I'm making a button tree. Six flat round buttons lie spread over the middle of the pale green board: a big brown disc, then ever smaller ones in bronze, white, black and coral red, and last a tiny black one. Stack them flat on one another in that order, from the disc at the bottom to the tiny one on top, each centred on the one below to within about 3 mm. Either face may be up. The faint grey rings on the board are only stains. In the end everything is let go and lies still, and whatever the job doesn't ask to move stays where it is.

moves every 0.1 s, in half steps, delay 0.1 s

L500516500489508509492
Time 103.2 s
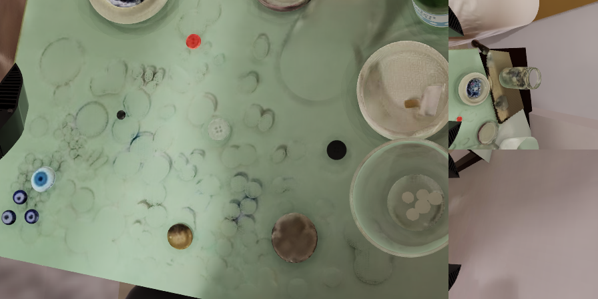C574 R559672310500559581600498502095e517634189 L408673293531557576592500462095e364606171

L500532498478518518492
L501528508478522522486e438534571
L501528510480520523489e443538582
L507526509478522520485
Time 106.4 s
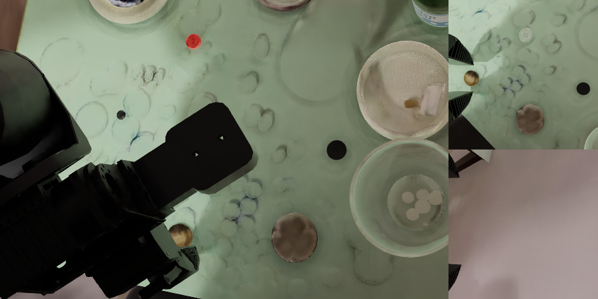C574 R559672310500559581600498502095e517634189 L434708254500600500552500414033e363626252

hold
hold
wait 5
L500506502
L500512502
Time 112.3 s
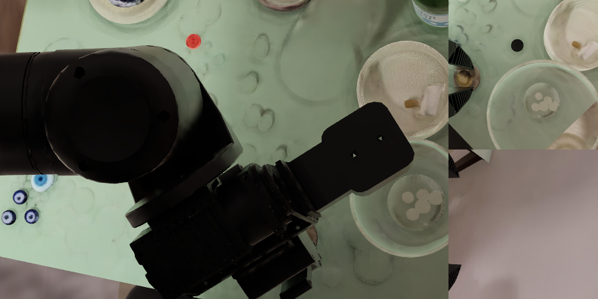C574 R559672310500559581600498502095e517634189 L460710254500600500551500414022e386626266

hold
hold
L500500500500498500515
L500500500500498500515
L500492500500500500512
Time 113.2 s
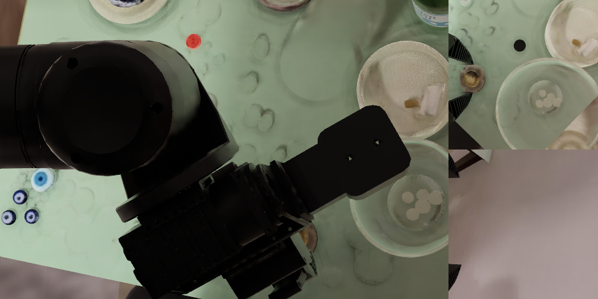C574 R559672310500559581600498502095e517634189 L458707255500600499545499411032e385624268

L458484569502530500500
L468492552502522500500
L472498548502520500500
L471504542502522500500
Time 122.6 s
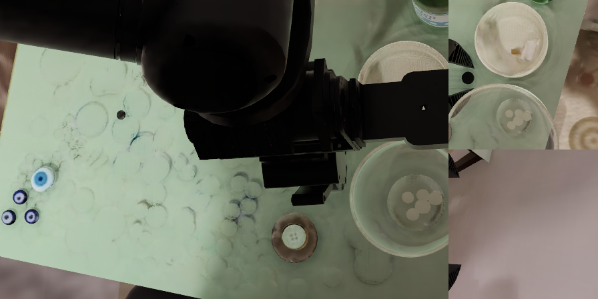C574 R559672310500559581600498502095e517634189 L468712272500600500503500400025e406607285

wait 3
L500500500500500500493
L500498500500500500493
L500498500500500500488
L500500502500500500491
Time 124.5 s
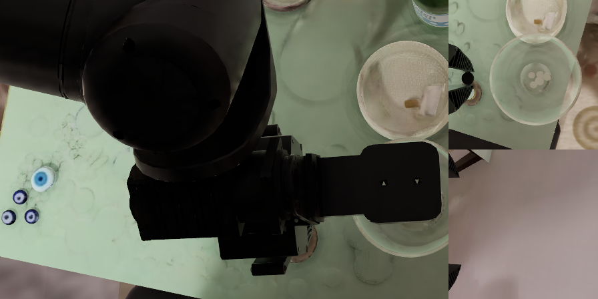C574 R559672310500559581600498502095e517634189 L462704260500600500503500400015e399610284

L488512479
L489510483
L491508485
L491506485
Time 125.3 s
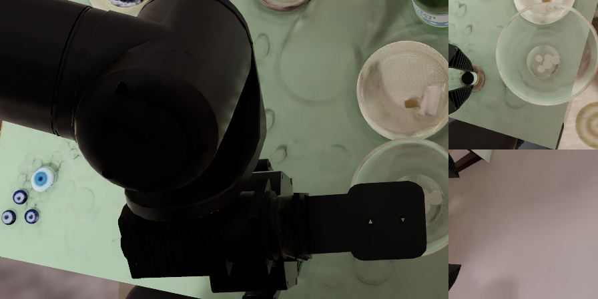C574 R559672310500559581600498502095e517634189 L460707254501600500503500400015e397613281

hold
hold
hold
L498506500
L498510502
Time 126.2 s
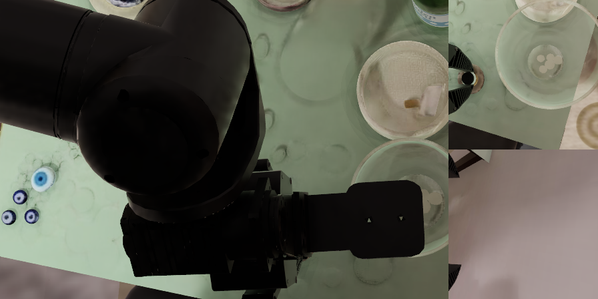C574 R559672310500559581600498502095e517634189 L459709254500600500503500400015e397613281

L500500500500500500515
L500500500500500500515
L500492500500500500512
L500484500500500500505
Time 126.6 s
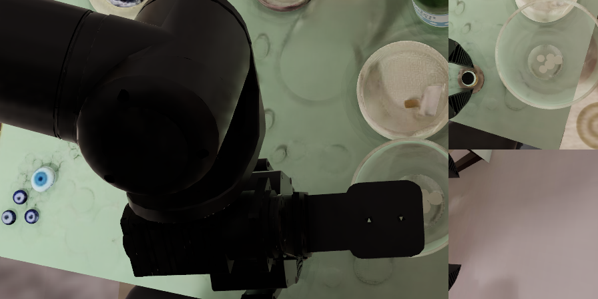C574 R559672310500559581600498502095e517634189 L459709254500600500503500400027e396613281

L488476525500500500492
L476472554500500500491
L482478551502498500493
L484484551
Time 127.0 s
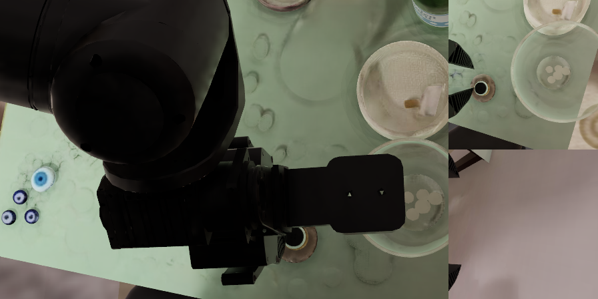C574 R559672310500559581600498502095e517634189 L456706259499600499503499400023e393610284

L475488556
L468490576
L470492574
L470496572e474456526
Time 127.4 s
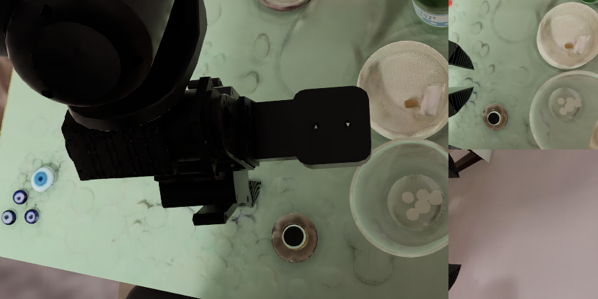C574 R559672310500559581600498502095e517634189 L450704270500600499504499400021e388605287

L470498572e476456526
L466502572
L467508568
L471508560
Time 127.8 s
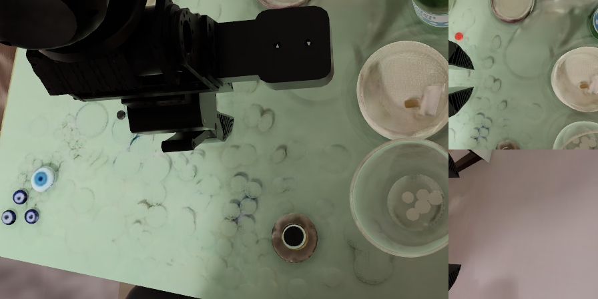C574 R559672310500559581600498502095e517634189 L446704281500600499503499400021e384599291

L476506546
L483508539
L483510533
L486510529
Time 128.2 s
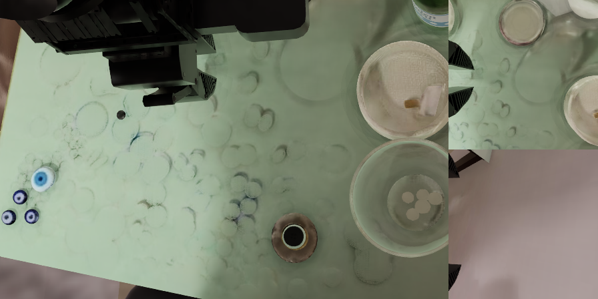C574 R559672310500559581600498502095e517634189 L441707291500600499503499400021e382595292

L488508523
L490506519
L490504519
L490504519
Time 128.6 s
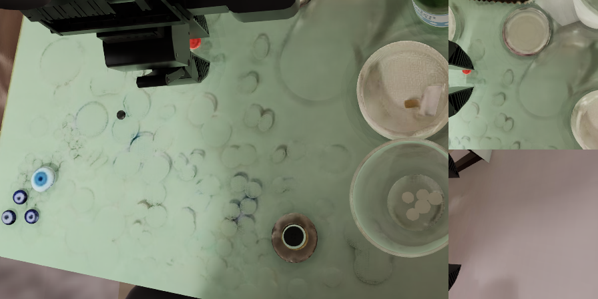C574 R559672310500559581600498502095e517634189 L439709295500600499503499400021e381595293

L493504515
L495506510
L498508506
L500506502
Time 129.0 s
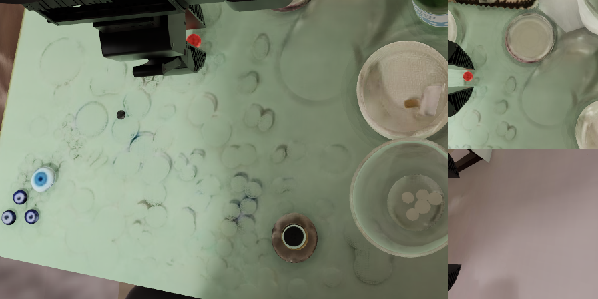C574 R559672310500559581600498502095e517634189 L438710297500600500504500400021e381594293

hold
hold
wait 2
L500506500
L500512500
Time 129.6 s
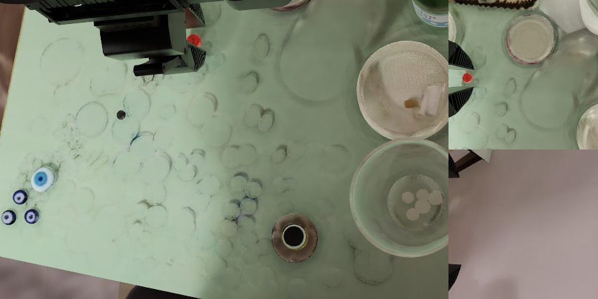C574 R559672310500559581600498502095e517634189 L438711297500600500504500400021e381595293

L498510500
L500506498
hold
hold
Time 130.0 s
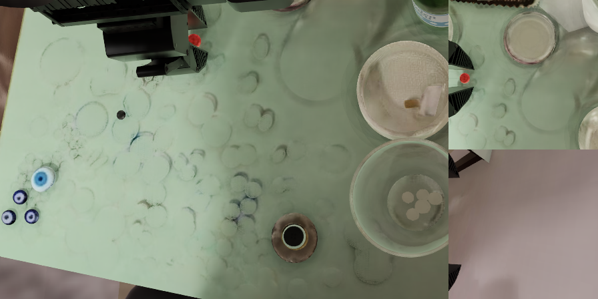C574 R559672310500559581600498502095e517634189 L438712297500600500504500400021e382595292

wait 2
L500500502500500500493
L500500502500500500493
L500500502500500500489
L500500502502500500492
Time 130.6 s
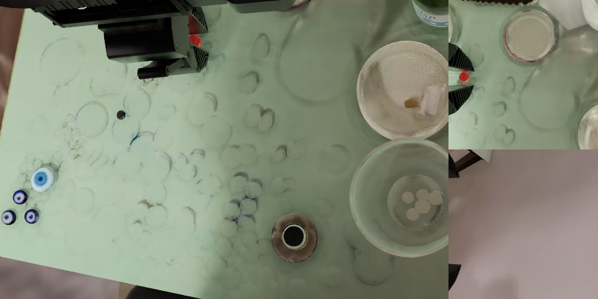C574 R559672310500559581600498502095e517634189 L438712297500600499504499400017e382595292

L498500504502500500495
hold
L498492500
L498484500
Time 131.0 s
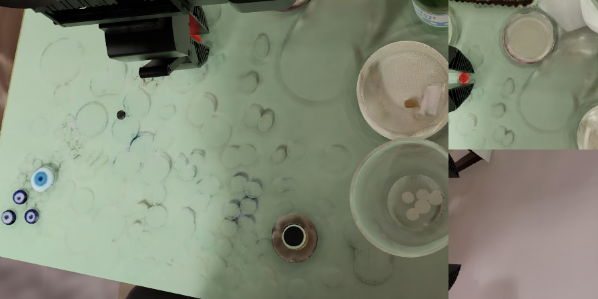C574 R559672310500559581600498502095e517634189 L438712297500600500504500400012e382595292

L512474477
L528464456
L527472458
L530480450
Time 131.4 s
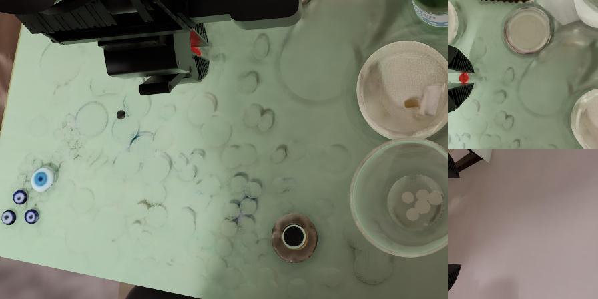C574 R559672310500559581600498502095e517634189 L440708292499600501504501400012e382596292

L532482444
L540482429
L526488456
L526492454
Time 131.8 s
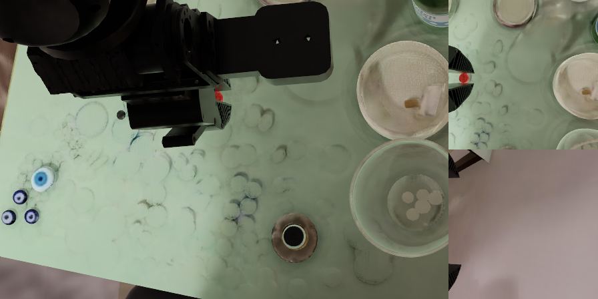C574 R559672310500559581600498502095e517634189 L445705283499600501504501400012e384599291

L530492446
L538492429
L536498431
L533502434
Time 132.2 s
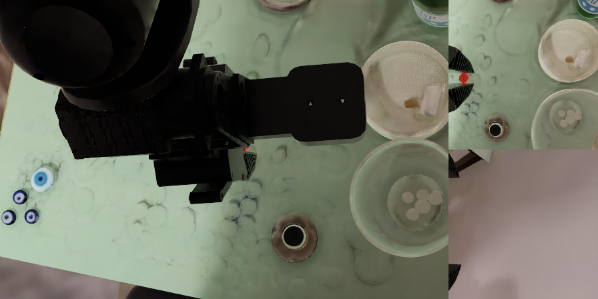C574 R559672310500559581600498502095e517634189 L451703271499600501504501400012e389604288

L529504442e529516488
L521502458e523508494
L515506467
L514510473
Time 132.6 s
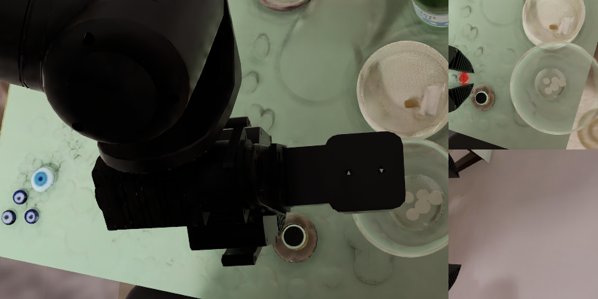C574 R559672310500559581600498502095e517634189 L457704261500600501504501400012e394608286

L510510473
L508506479
L507506483
L507506485
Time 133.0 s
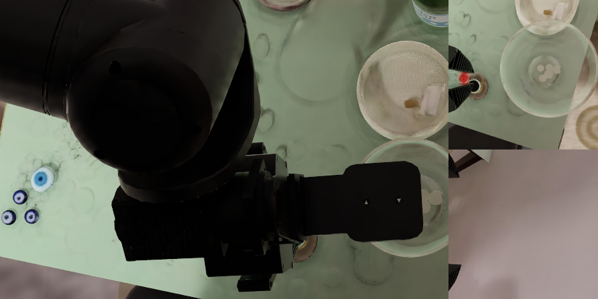C574 R559672310500559581600498502095e517634189 L459705256500600500504500400012e397610284

L505504486
L505504488
L503506492
L500508496
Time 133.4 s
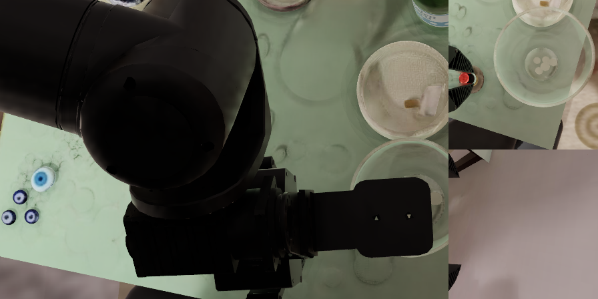C574 R559672310500559581600498502095e517634189 L460706254500600500504500400012e398611283

L498506500
Le494508494
hold
hold
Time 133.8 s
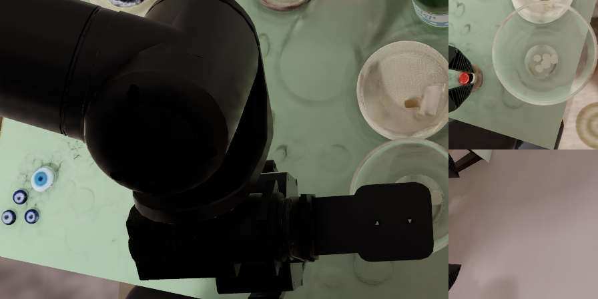C574 R559672310500559581600498502095e517634189 L460707254500600500503500400012e399612282

hold
hold
hold
hold
L500502502
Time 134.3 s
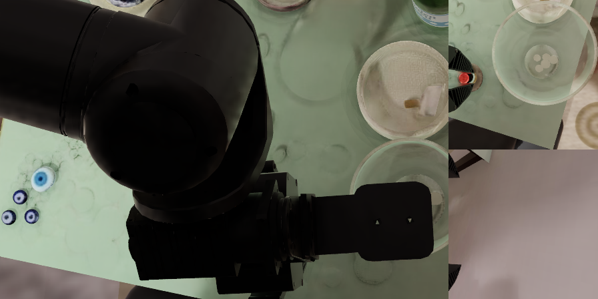C574 R559672310500559581600498502095e517634189 L460707254500600500504500400012e398612282

L500506504
L500506504
hold
hold
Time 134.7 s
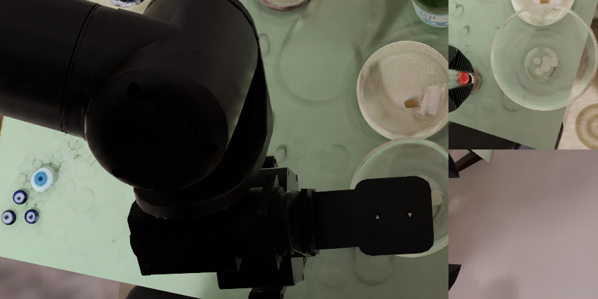C574 R559672310500559581600498502095e517634189 L460708255500600500504500400012e398612282

hold
L500500496
L500502496
L500502496
hold
hold
hold
L500500496
L500500496
L502498496
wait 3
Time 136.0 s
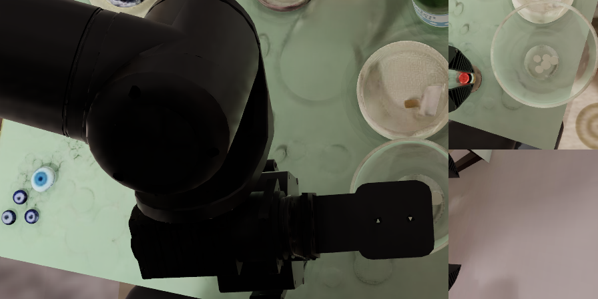C574 R559672310500559581600498502095e517634189 L460708254500600500504500400012e398612281

hold
L500500500500500500515
L500500500500500500515
L500492500500500498512
L500484500500500498505
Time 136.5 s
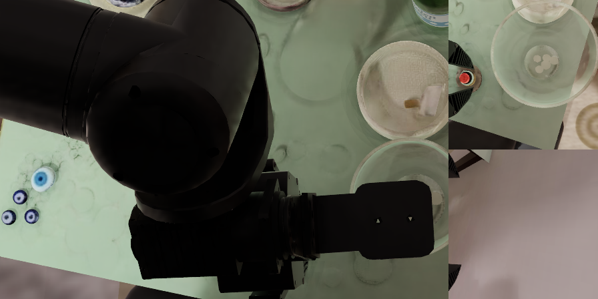C574 R559672310500559581600498502095e517634189 L460708254500600500504500400022e398612281

L476478518500500500490
L455474539500500500489
L461480535500500500491
L463488533
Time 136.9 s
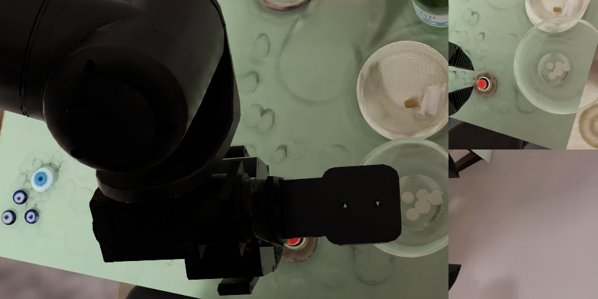C574 R559672310500559581600498502095e517634189 L455704257500600499504499400018e392610284

L453492538
L438492551
L440494549
L440498547
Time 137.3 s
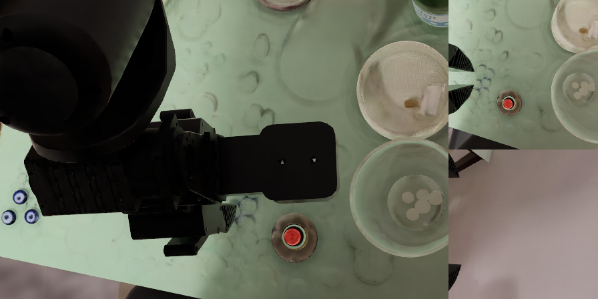C574 R559672310500559581600498502095e517634189 L445703264500600499503499400016e382606286

L440502547
L440506545
L440510543
L447510538
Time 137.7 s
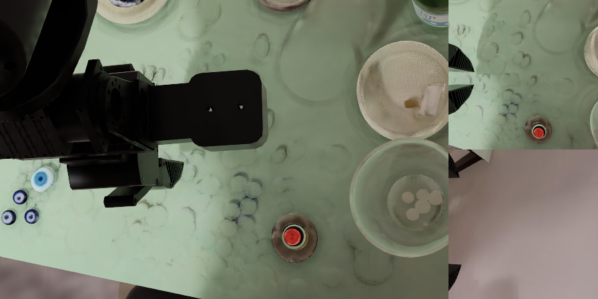C574 R559672310500559581600498502095e517634189 L433704273501600499503499400016e372601287

L460508529
L470510522
L474512520
L474512518
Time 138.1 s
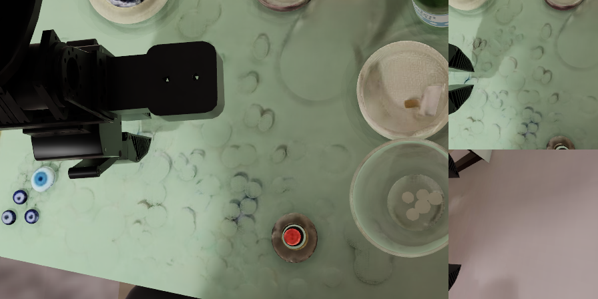C574 R559672310500559581600498502095e517634189 L426706278501600499503499400016e366597287

L479510516
L481508515
L483508515
L483508513
